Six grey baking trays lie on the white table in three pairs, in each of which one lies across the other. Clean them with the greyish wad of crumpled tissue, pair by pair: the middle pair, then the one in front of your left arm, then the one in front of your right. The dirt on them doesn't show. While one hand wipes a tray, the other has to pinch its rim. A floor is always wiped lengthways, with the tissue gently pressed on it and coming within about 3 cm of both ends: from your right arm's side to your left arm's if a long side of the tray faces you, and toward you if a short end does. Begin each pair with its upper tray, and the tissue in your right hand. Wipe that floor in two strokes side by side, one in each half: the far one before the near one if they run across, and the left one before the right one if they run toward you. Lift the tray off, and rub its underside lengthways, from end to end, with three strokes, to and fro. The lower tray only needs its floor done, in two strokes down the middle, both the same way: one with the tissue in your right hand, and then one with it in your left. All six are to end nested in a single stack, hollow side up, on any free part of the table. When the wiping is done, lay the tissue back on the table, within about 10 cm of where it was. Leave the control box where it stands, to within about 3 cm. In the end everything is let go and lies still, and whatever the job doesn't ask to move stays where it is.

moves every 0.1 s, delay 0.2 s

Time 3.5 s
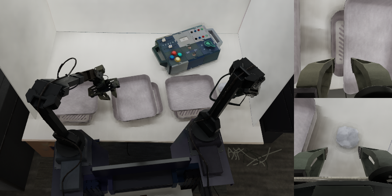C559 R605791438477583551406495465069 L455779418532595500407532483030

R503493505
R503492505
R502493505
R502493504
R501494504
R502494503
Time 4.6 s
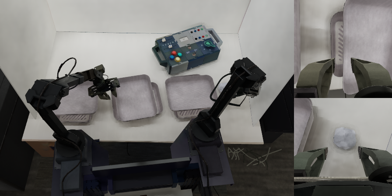C559 R606791440478582553406496466069 L455778418532595501407532483030

R499501502
R498504504
R497505507
R495506508
R494507506
R495507506
R496508507
R496507506
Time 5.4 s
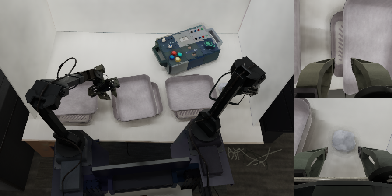C559 R606792442479582553406497467069 L455778418532595501407532483030

R495508506
R494509506
R495508506
R495509505
R496510504
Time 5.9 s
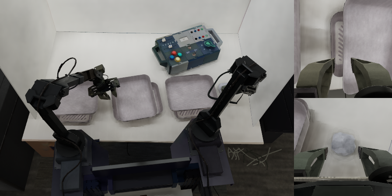C559 R605794445479582553406497467069 L455778418532595501407532483030

R496509504
R496510503
R496511502
R496511501
R497511501
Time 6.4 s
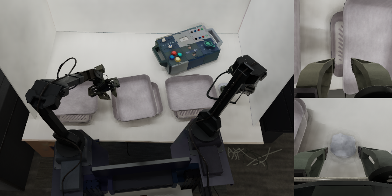C559 R605796446479582553406497467069 L455778418532595501407532483030

R496511502
R496510501
R497510501
R496511500
R496510501
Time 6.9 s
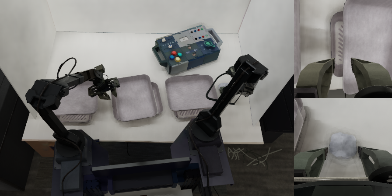C559 R605799446479582553406497467069 L455778418532595501407532483030

R496510501
R496511501
R496511500
R496511500
R496511501
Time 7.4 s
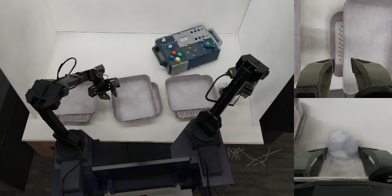C559 R605802447479582553406497467069 L455778418532595501407532483030

R495511500
R496510501
R495512500
R500500500500500500500
R500500500
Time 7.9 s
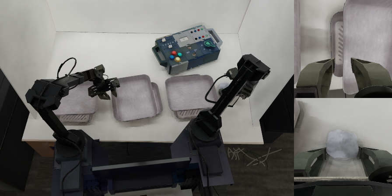C559 R605805447479581554406497467069 L455778418532595501407532483030

hold
hold
hold
R497498499
R495494500499499500500
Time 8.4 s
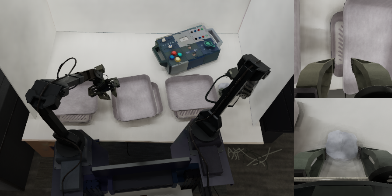C559 R605805448479581555406497467069 L455778418532595501407532483030

R493492499
R492492500498498501500
R492495499
R494497499
R496499500500499500461
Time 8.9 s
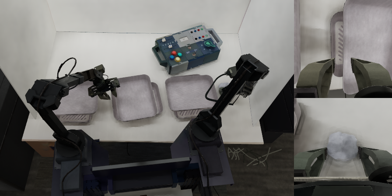C559 R605803448479582553406497467069 L455778418532595501407532483030

R496499500500500500461
R496499500500500500474
R496500500500499501479
R496500499500499501479
R497500499500499501479
